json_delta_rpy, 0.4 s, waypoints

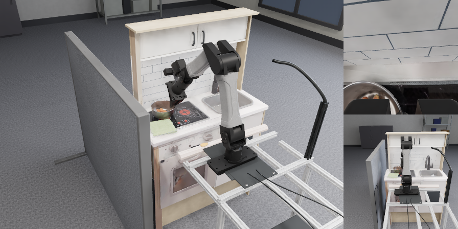R 440 22 38, 63 11 -77, 0 -99 -14, 5. Camera -691 665 801, 74 -42 -53, -49 -87 1

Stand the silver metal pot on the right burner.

{"arm": {"position": {"x": -11.7, "y": -2.4, "z": 26.6}, "rotation": {"roll": 0.0, "pitch": 0.3, "yaw": 0.0}, "grip": 0.00}}
